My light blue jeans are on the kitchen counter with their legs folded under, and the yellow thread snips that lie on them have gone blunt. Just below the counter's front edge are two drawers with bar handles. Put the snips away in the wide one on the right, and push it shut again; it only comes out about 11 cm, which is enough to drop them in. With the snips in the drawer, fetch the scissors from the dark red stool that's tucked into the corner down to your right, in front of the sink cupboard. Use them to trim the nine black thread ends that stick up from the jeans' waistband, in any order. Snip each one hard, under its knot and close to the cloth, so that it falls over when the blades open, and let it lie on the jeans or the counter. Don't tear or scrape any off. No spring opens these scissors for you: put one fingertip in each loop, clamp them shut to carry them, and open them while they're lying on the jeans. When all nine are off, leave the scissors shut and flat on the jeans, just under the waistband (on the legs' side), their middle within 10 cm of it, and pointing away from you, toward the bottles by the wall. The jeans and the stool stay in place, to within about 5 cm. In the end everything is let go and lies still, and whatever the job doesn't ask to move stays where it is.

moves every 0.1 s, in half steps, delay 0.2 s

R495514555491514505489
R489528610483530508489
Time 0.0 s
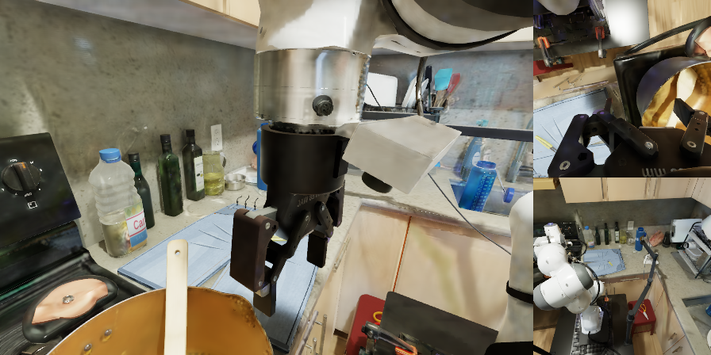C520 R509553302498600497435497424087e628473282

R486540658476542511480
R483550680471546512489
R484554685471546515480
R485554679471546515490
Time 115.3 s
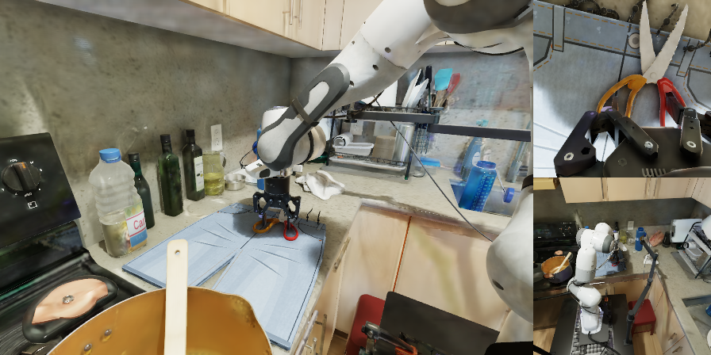C520 R510605420501600499596499473071e574475344

hold
hold
hold
hold
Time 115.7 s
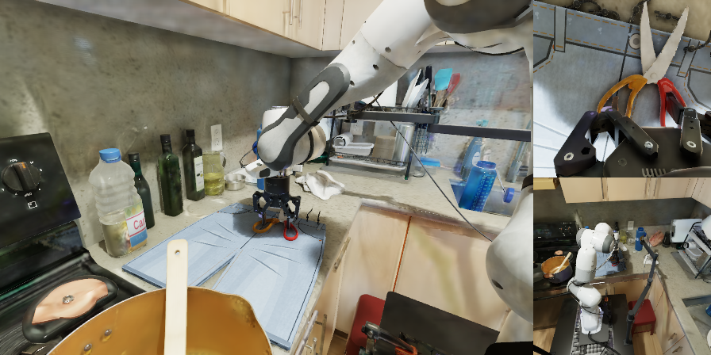C520 R510605421500600500596500473071e574475344

hold
R499500496500500500484
R498498494500500500484
R498496494500500500471
R501496494500500500482
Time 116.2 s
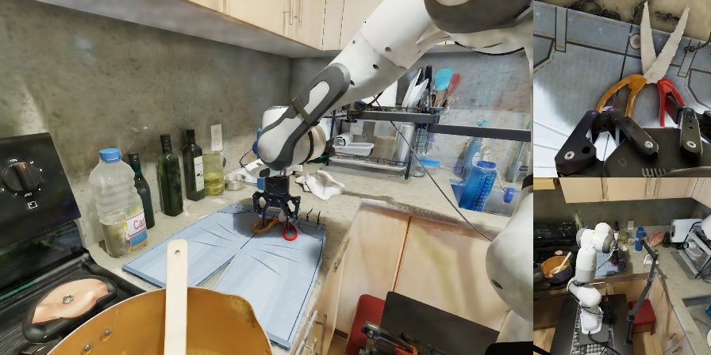C520 R510605421500600500596500473063e574475344

R502496496500502500460
R502496496500502500460
R502496496500502500463
R504498495500502500473
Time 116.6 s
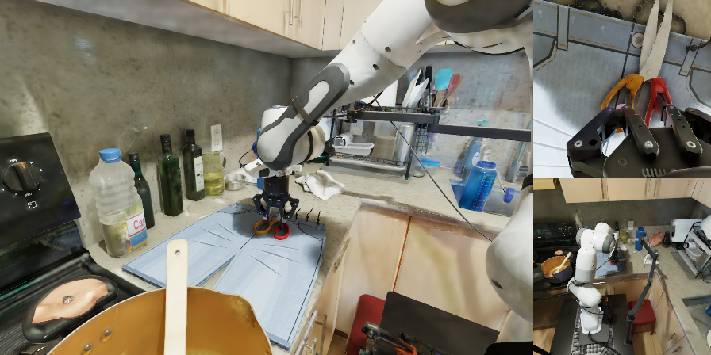C520 R510605420500600500596500473032e574475344

R504498495500502500474
R504498495500502500474
R502490486
R500482477
R504482454
R511482433
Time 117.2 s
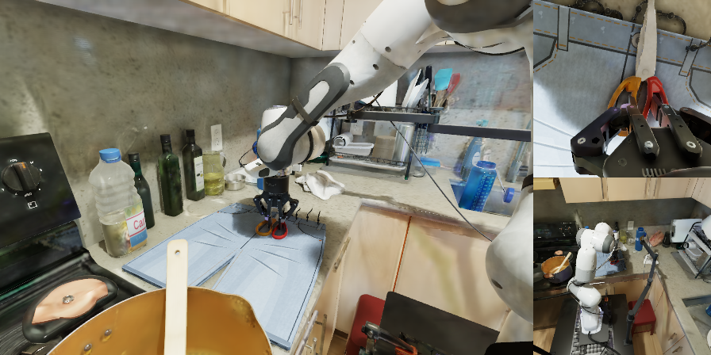C520 R509605420500600500596500473026e574475344

R519484417
R525484409
R530484408
R531484407
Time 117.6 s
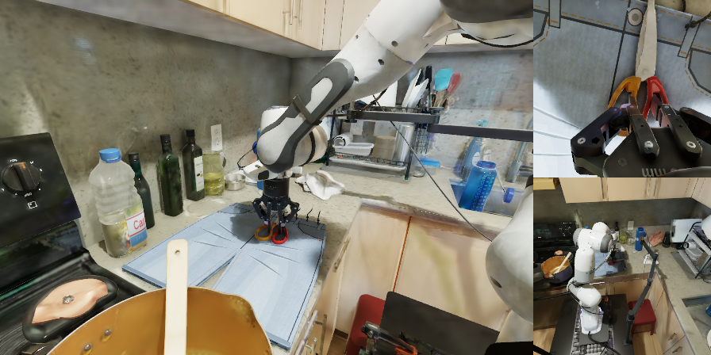C520 R509604412500600499597500474026e575472340

R527490431
R522498453
R514502476
R509504488
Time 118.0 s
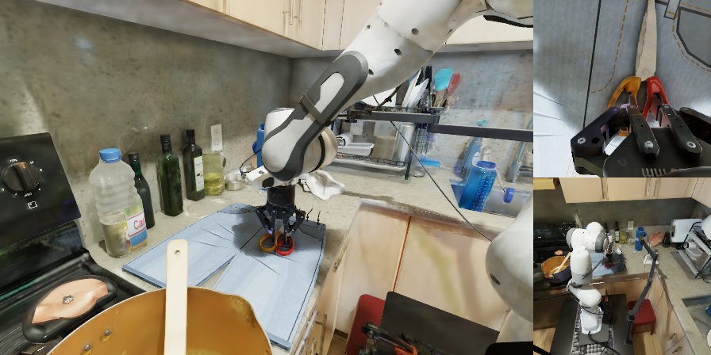C520 R512604401501600499597499474026e576469332

R505504491500504500514
R505504491498502501512
R505504491498502501512
R504504489498502501505
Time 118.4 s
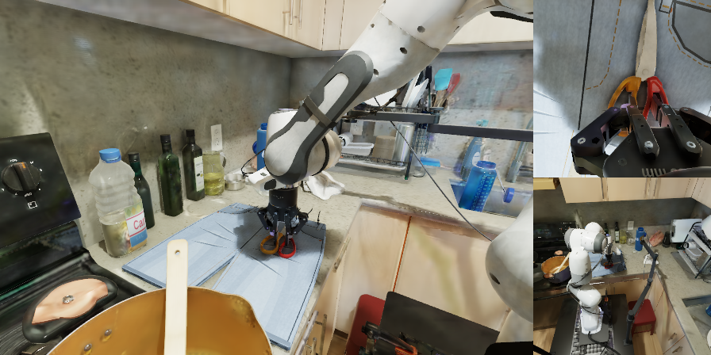C520 R513605400500600500596500474029e577468330

R504504492498502501505
R504504492498502501505
R504506492498502501523
R502504496500502500518
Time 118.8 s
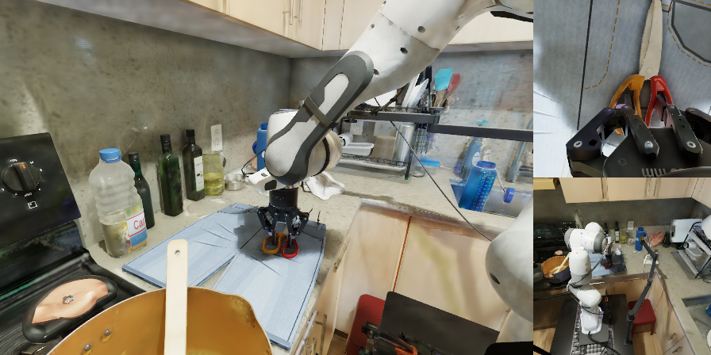C520 R514605399500600500596500473041e577468330

R504504502500500500516
R504500512500500500506
R503498520
R505496526
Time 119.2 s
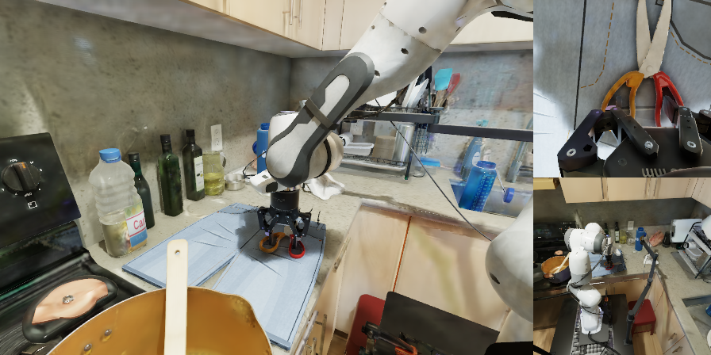C520 R514606398500600500596500473062e577468330

R503496523
R499496521
R496496518
R495496516
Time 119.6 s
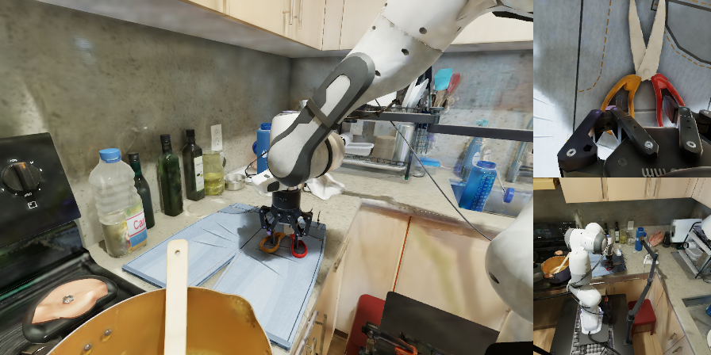C520 R515606399500600500596500472062e577468330

R495496516
R495496516
R495498516
R496500511
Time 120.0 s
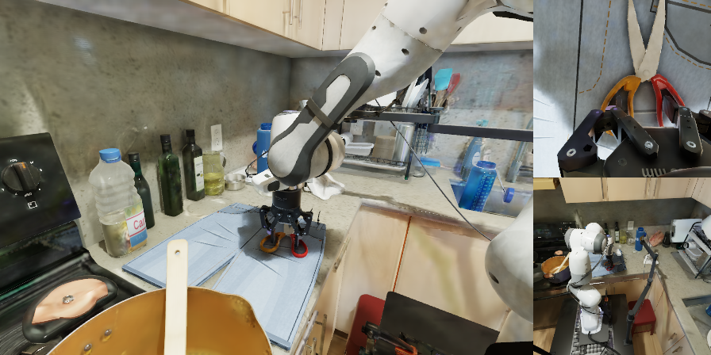C520 R515606400500600500596500471062e577468330

R498502507
hold
hold
R503502498
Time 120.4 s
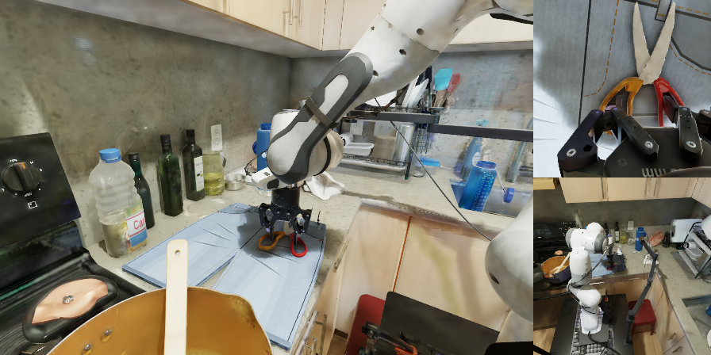C520 R514605402499600500596501472062e577468331

R503502498
R503502498
R502502496
R502500496
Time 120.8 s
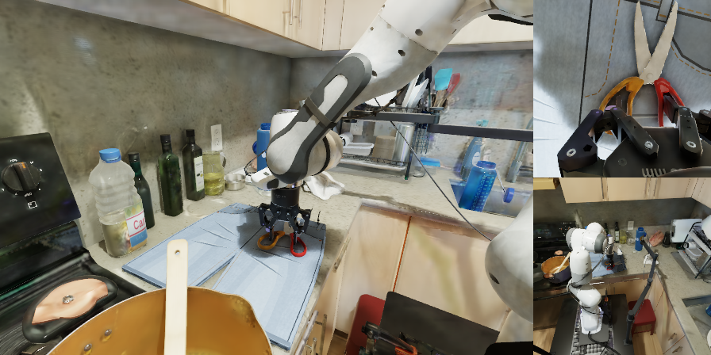C520 R514605402499600500596501473062e577468331

R502500496
hold
hold
hold
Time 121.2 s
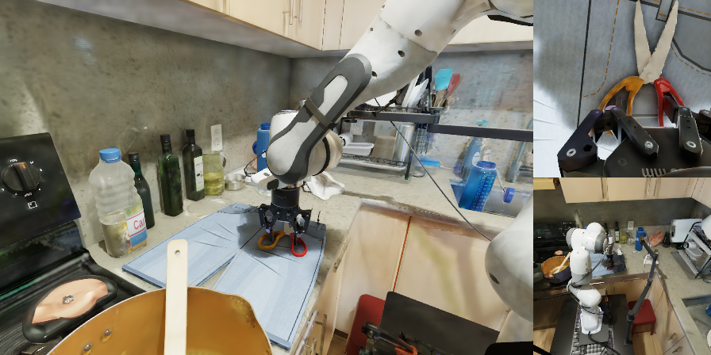C520 R515606402500600499596500473062e577468332

hold
R506496508
R512496519
R520496532
R524496544
R522498551
R519500556
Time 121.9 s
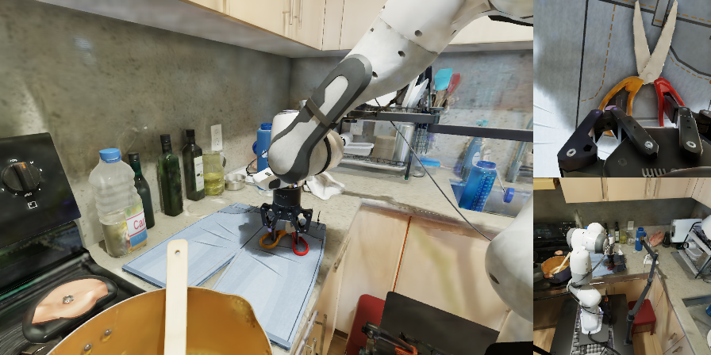C520 R516605404500600500596500472062e577469332

R515502555
R512502551
R508502542
R505502532
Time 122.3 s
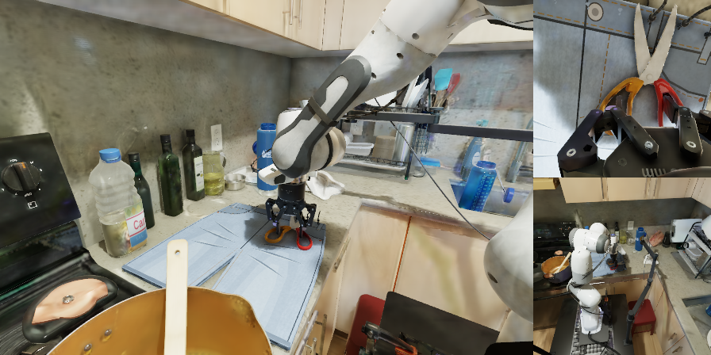C520 R520605410500600500596500472062e578469335

R502500522
R501498514
R502496509498498501460
R501496507500498500460
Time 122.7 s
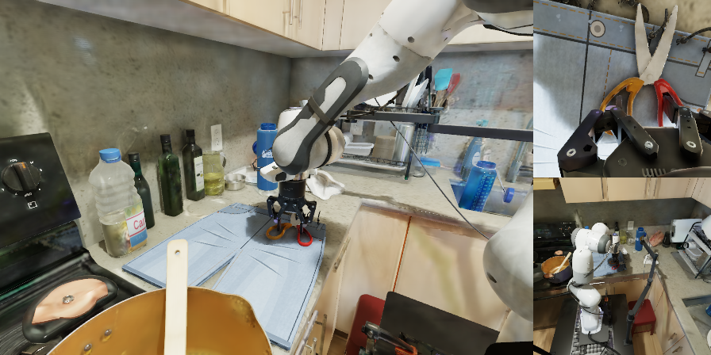C520 R520605414500600500596500472062e578470337

R499498506501500502460
R498500504501500502460
R498502504500500503460
R498504504500500503460
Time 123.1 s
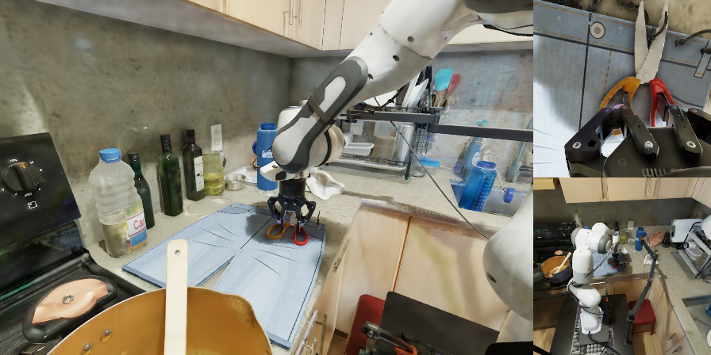C520 R521604414501600500596499472042e578470337

R498504504500500503512
R498506504500500503512
R498508504500500503526
R498508504500500503520
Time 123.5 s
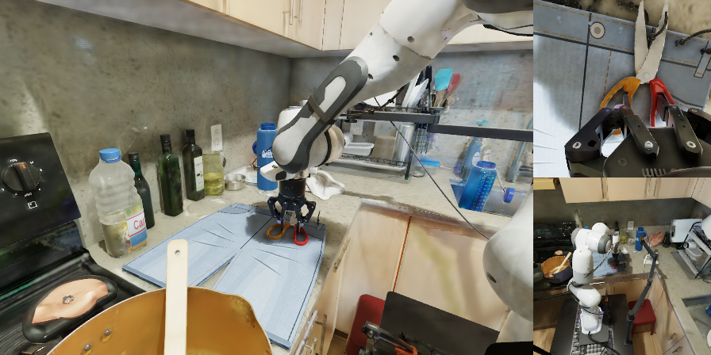C520 R521604414501600500596499472045e578470337

R499506506501500502515
R499504506501500502505
R498502507
R498500507
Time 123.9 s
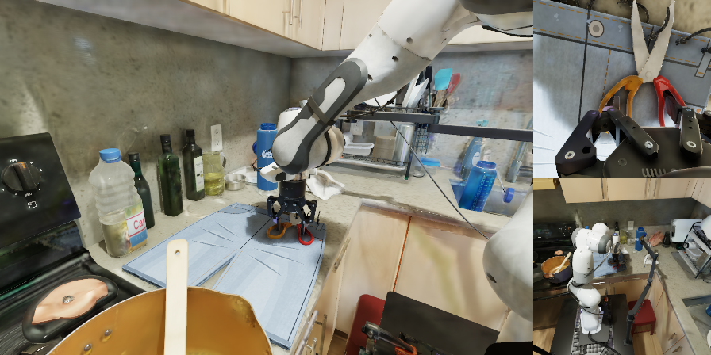C520 R521605414501600499596499472070e578471337

R496498505
R496498505
R495498504
R496498501
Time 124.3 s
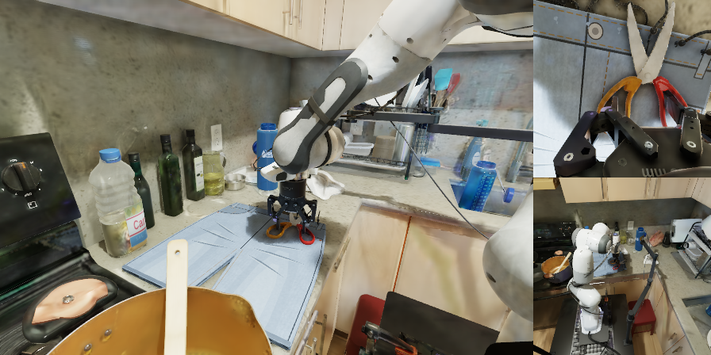C520 R521605415501600499596499472072e578471338

R496498501
R496498501
R496498501
hold
